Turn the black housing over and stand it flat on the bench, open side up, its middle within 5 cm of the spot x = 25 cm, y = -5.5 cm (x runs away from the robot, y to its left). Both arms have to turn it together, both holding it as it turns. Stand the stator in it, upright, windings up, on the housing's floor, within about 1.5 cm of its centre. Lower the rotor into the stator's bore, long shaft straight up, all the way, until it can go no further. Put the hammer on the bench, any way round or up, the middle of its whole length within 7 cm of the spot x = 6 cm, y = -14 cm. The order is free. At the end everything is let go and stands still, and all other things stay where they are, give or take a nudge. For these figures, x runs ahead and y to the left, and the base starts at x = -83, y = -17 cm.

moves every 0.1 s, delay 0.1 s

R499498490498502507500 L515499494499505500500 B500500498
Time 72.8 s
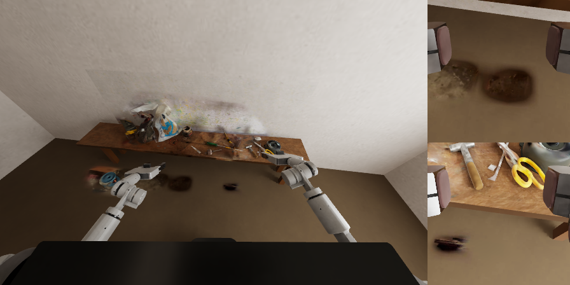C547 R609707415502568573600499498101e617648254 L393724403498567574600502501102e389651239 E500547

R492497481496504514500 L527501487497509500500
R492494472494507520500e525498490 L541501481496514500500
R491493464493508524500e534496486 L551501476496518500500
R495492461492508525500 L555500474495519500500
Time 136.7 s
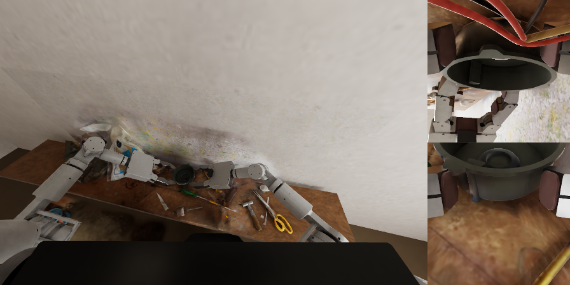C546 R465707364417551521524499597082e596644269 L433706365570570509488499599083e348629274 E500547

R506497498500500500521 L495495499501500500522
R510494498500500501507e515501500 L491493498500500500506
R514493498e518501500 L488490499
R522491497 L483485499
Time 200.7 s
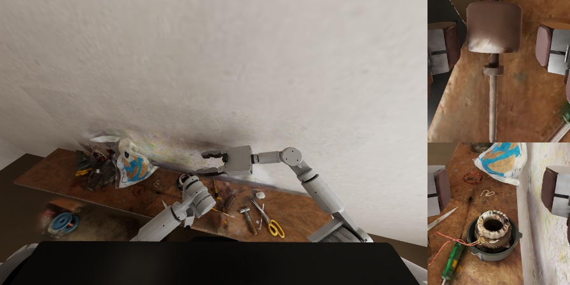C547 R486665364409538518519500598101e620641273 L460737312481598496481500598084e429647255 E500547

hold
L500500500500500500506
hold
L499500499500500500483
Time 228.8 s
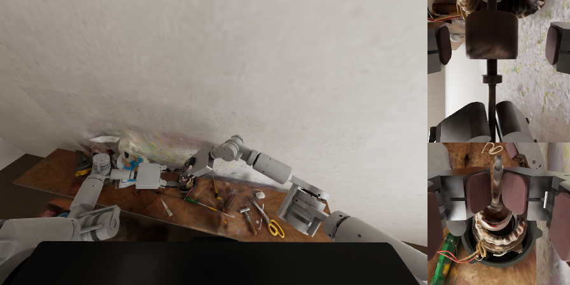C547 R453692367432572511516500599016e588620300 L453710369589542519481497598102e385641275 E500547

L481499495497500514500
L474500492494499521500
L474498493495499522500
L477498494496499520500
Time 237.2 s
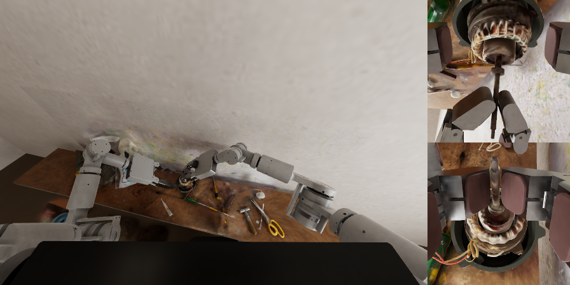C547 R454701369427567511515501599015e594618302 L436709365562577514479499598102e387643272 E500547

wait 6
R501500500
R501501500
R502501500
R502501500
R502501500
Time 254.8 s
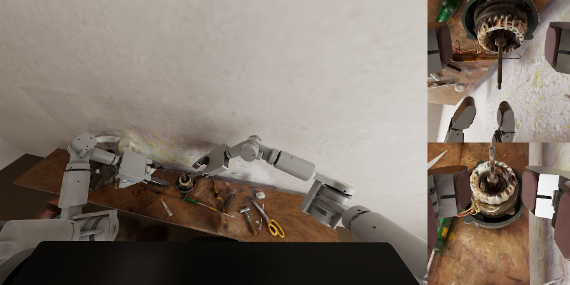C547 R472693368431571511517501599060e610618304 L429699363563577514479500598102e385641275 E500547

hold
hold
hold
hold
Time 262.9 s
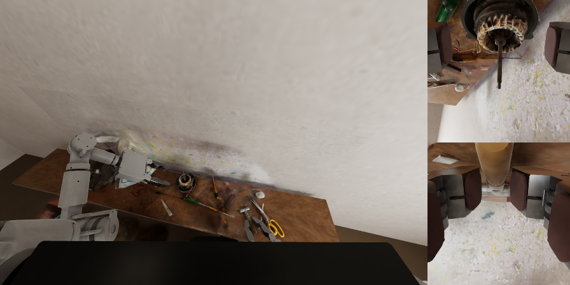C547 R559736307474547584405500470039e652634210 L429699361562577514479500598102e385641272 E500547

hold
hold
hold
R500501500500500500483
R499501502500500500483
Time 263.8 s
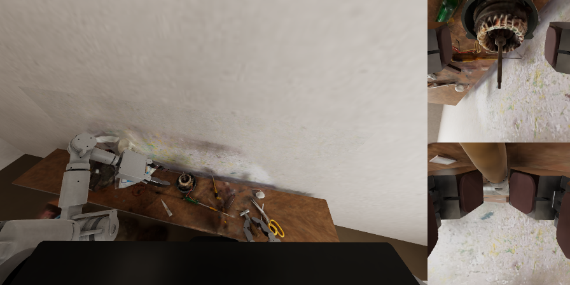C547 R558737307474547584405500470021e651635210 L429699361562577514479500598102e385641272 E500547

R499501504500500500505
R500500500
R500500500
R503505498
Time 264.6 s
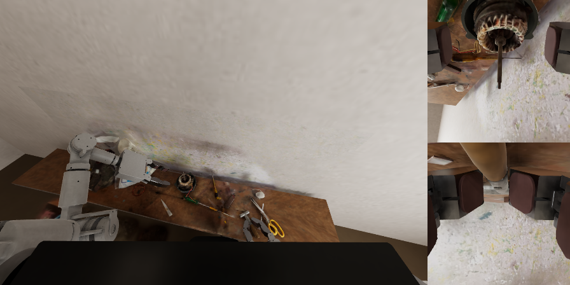C547 R558737306473547584405500470022e651635210 L429699361562577514479500598102e385641272 E500547

hold
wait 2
R500497500
R500495500
R500490500
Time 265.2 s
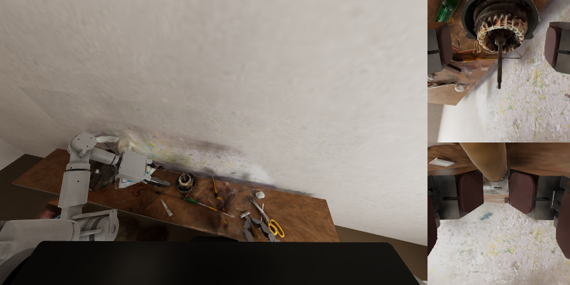C547 R558736306473547584405500470022e652634209 L429699361562577514479500598102e385641272 E500547

R500485500
R500481500
R500479500
R500483500
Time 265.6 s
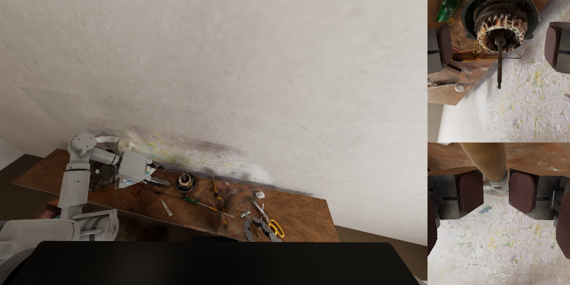C547 R558730306473547584405500469022e654632208 L429699361562577514479500598102e385641272 E500547

R500488500
R500494500
R500498500
hold
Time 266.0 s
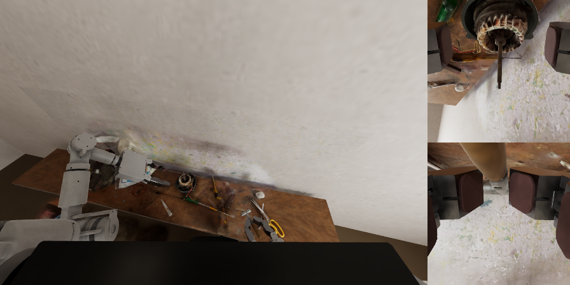C547 R558726306473547584405500470022e656631207 L429699361562577514479500598102e385641272 E500547

hold
R487498502500498500500
R474498503500495500500
R460497504500493500500
R450495507500492500500
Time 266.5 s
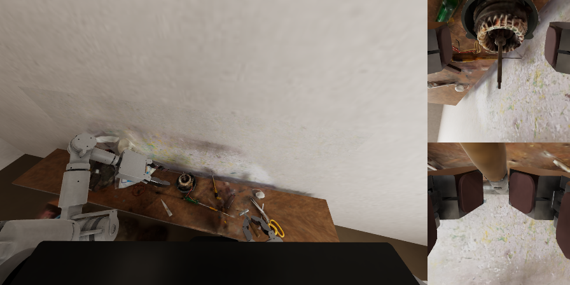C547 R553726307470548583406501466022e655632208 L429699361562577514479500598102e385641272 E500547

R445495508500491501500
R444495509500490501500
R444495509500490500500
R444495508500491500500
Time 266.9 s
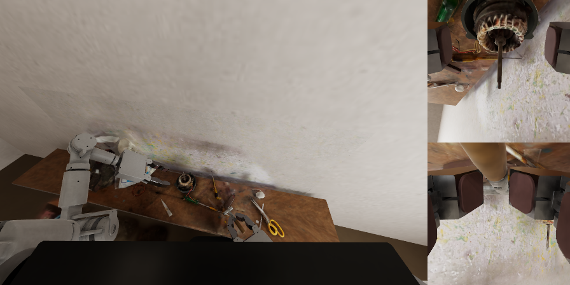C547 R530725309459548577412501453022e648637213 L429699361562577514479500598102e385641272 E500547

R443497508500491501500
R443498509500490501500
R444498509501490501500
R443498509501490501500
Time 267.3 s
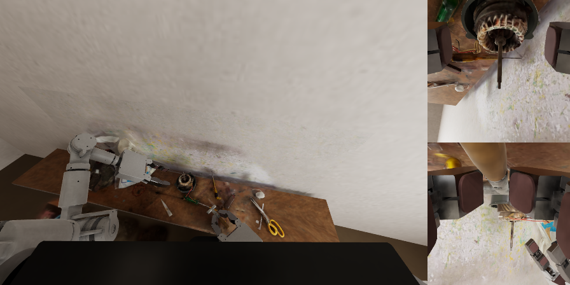C547 R506724312448548570420500440022e639643221 L429699361562577514479500598102e385641272 E500547

R443500509500490500500
R443501509500491500500
R445502509500491501500
R445501508500491501500
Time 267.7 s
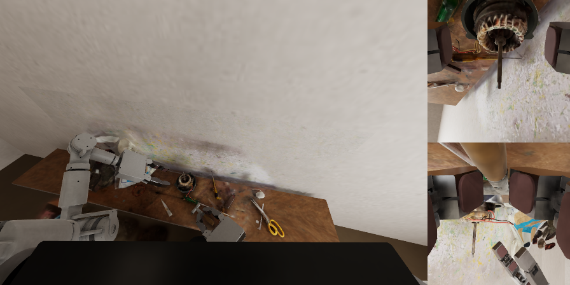C547 R486726315439548563428500431022e629647229 L429699361562577514479500598102e385641272 E500547

R460508508501493500500e472504517
R472513505501495500500e478502514
R488520503
R497521502
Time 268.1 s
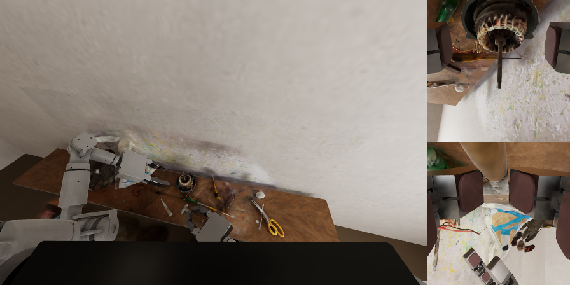C547 R468731317432548556436500423022e617649238 L429699361562577514479500598102e385641272 E500547

R499516500
R499510500
R499505501
R500500500
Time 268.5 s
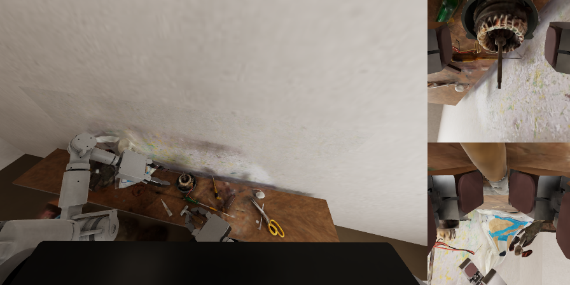C547 R466736317432548555437500422022e615649241 L429699361562577514479500598102e385641272 E500547

R500500500
R499496503
R499494500
R500497500e501500499
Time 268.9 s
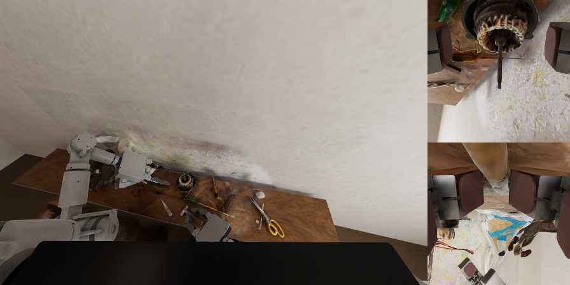C547 R466736319432548555437500422022e614649243 L429699363562577514479500598102e385641275 E500547

hold
hold
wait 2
R500499499499500500525
R501499499499500500525
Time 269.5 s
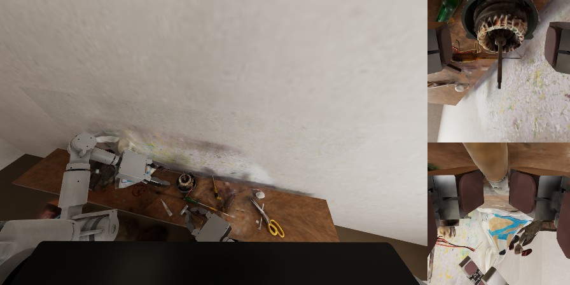C547 R466735319432548555437500422031e615649243 L429699363562577514479500598102e385641275 E500547

R502498499500500500507
R503498498
R503497497
R503495498500500500505
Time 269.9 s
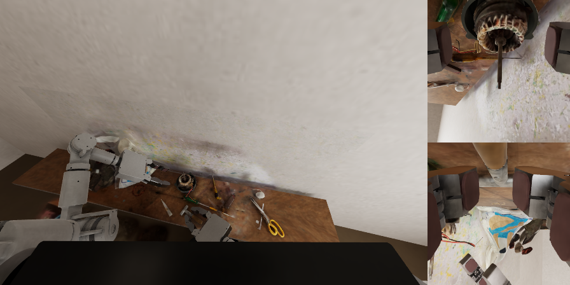C547 R466734319432547555437500422044e616649242 L429699363562577514479500598102e385641275 E500547

R502484498
R502475498
R502471498
R503471498
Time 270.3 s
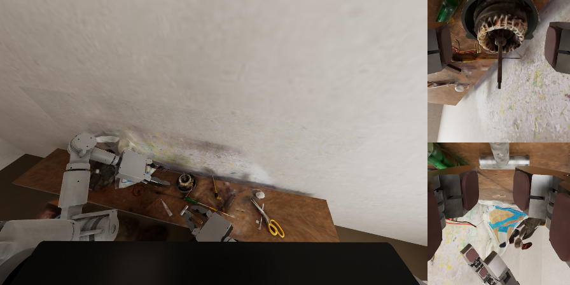C547 R467726318432547556437500422045e618649238 L429699363562577514479500598102e385641275 E500547

R502476498
R501482499
R500491499
R500497499
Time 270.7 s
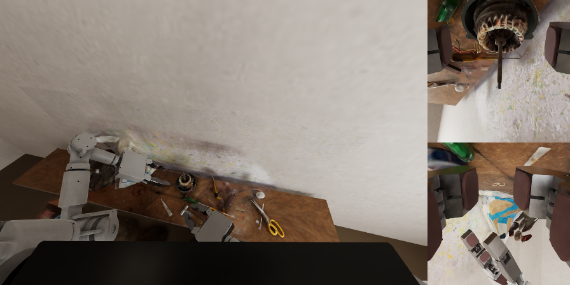C547 R468718317431547555437500422045e621649235 L429699363562577514479500598102e385641275 E500547

hold
hold
hold
hold
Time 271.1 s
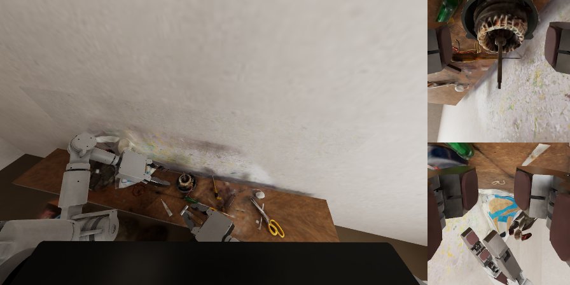C547 R468717317431547555437500422046e621649235 L429699363562577514479500598102e385641275 E500547

hold
hold
hold
hold
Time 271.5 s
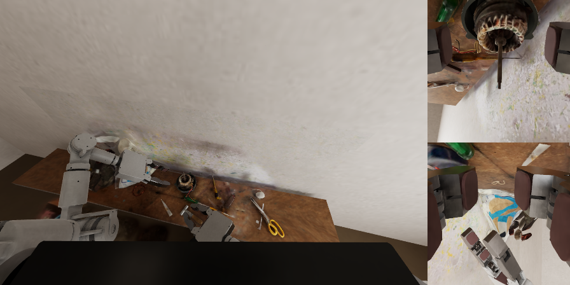C547 R468717317431547555437500422046e621649235 L429699363562577514479500598102e385641275 E500547

hold
hold
hold
hold
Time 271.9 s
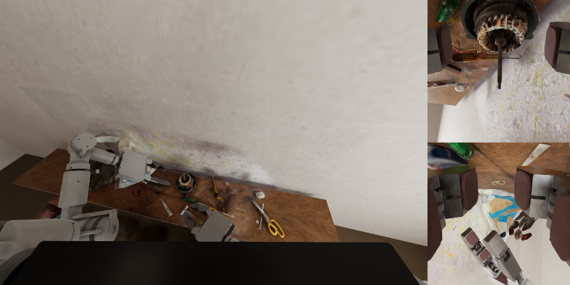C547 R468717317431547555437500422046e621649235 L429699363562577514479500598102e385641275 E500547

hold
hold
hold
hold
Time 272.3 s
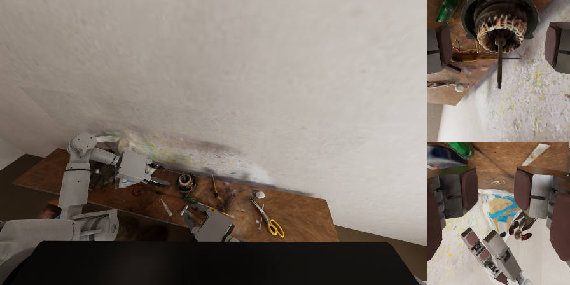C547 R468717317431547555437500422045e621649235 L429699363562577514479500598102e385641275 E500547

hold
hold
hold
hold
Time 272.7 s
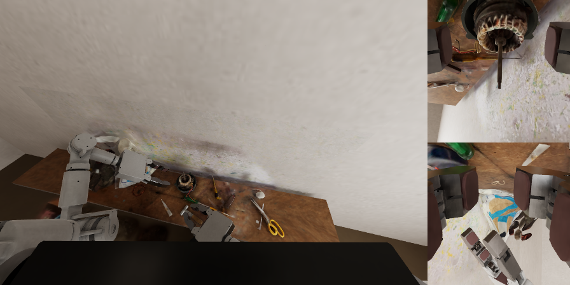C547 R468717317431547555437500422044e621649235 L429699363562577514479500598102e385641275 E500547

hold
hold
hold
hold
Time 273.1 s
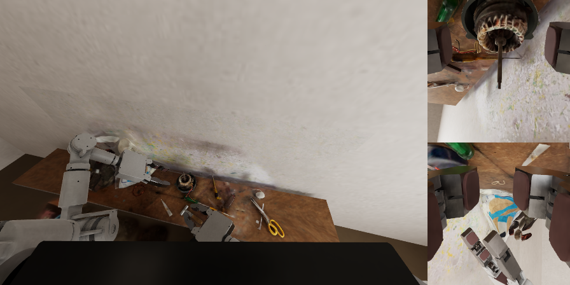C547 R468717317431547555437500422043e621649235 L429699363562577514479500598102e385641275 E500547

hold
hold
hold
hold
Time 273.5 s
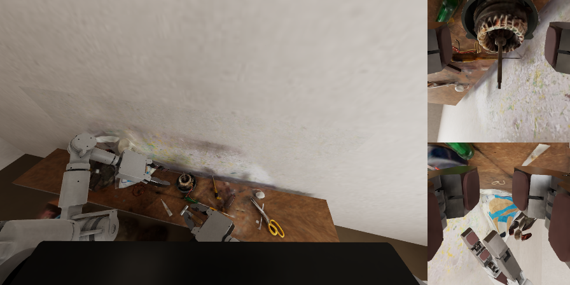C547 R468717317431547555437500422043e621649235 L429699363562577514479500598102e385641275 E500547

hold
hold
hold
hold
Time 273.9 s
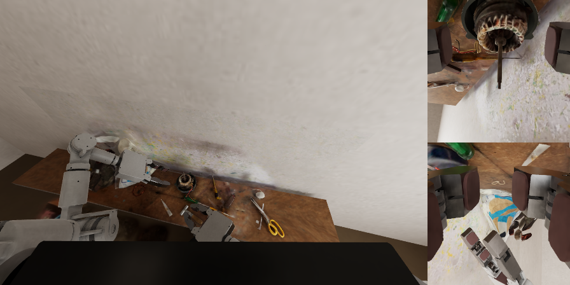C547 R468717317431547555437500422044e621649235 L429699363562577514479500598102e385641275 E500547

hold
hold
hold
hold
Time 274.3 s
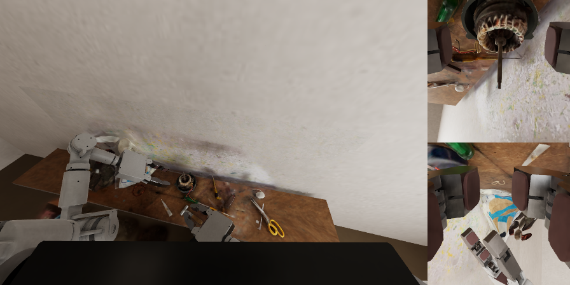C547 R468717317431547555437500422042e621649235 L429699363562577514479500598102e385641275 E500547

hold
hold
hold
hold
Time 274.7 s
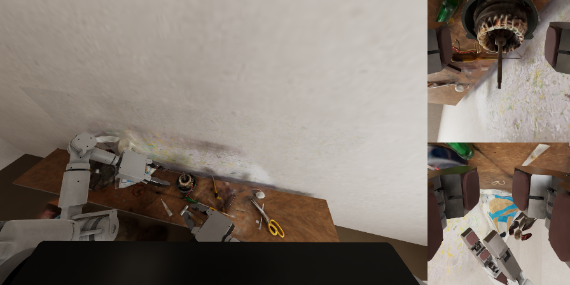C547 R468717317431547555437500422045e621649235 L429699363562577514479500598102e385641275 E500547

hold
hold
hold
hold
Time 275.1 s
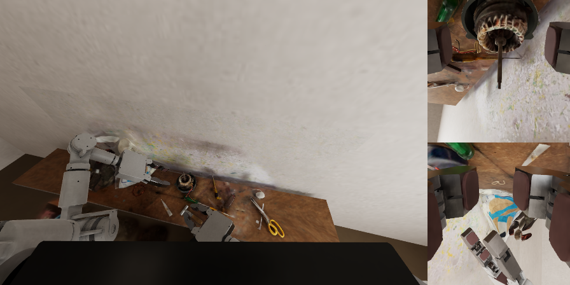C547 R468717317431547555437500422046e621649235 L429699363562577514479500598102e385641275 E500547

hold
hold
hold
hold
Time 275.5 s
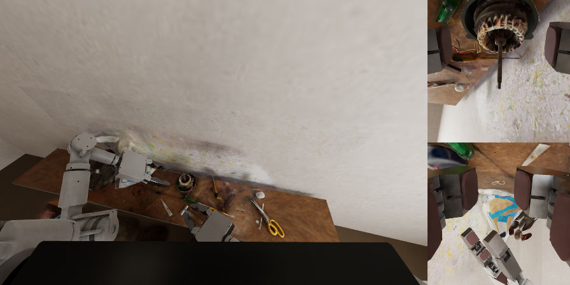C547 R468717317431547555437500422046e621649235 L429699363562577514479500598102e385641275 E500547

hold
hold
hold
hold
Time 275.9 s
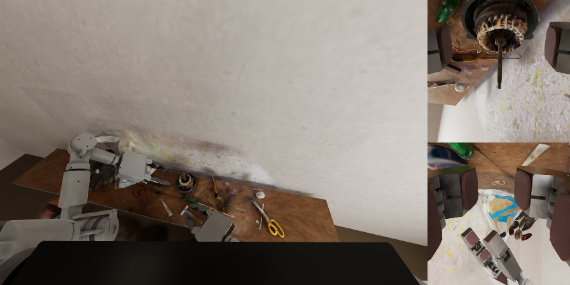C547 R468717317431547555437500422046e621649235 L429699363562577514479500598102e385641275 E500547

hold
hold
hold
hold
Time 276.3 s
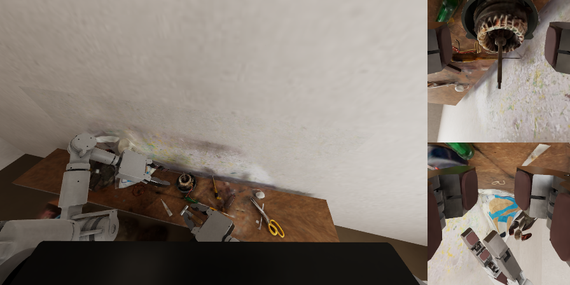C547 R468717317431547555437500422046e621649235 L429699363562577514479500598102e385641275 E500547

hold
hold
hold
hold
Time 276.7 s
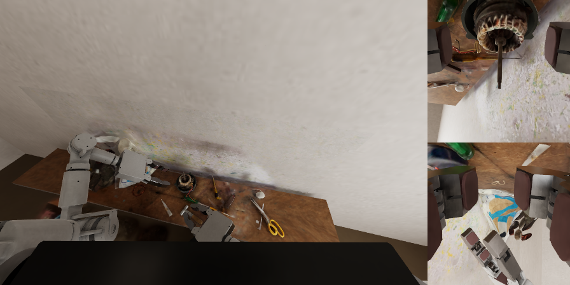C547 R468717317431547555437500422045e621649235 L429699363562577514479500598102e385641275 E500547

hold
hold
hold
hold
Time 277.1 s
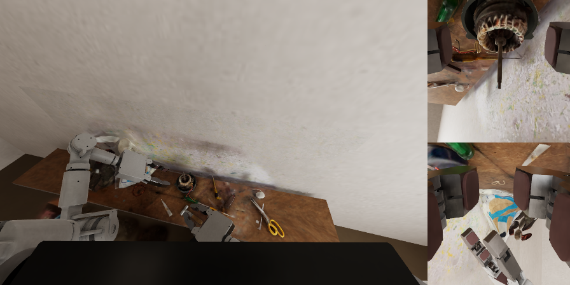C547 R468717317431547555437500422043e621649235 L429699363562577514479500598102e385641275 E500547

hold
hold
hold
hold
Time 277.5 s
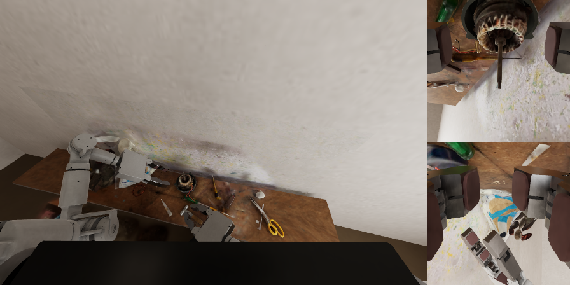C547 R468717317431547555437500422043e621649235 L429699363562577514479500598102e385641275 E500547

hold
hold
hold
hold
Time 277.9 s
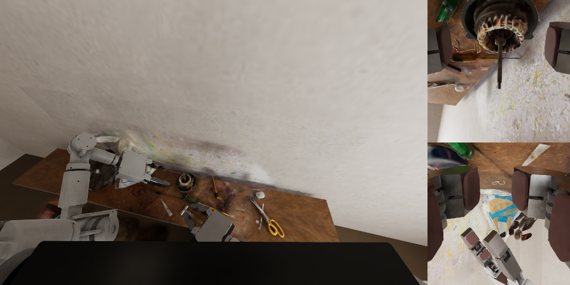C547 R468717317431547555437500422044e621649235 L429699363562577514479500598102e385641275 E500547

hold
hold
hold
hold
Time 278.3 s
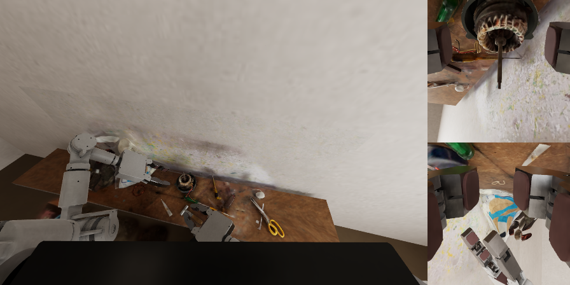C547 R468717317431547555437500422044e621649235 L429699363562577514479500598102e385641275 E500547

done
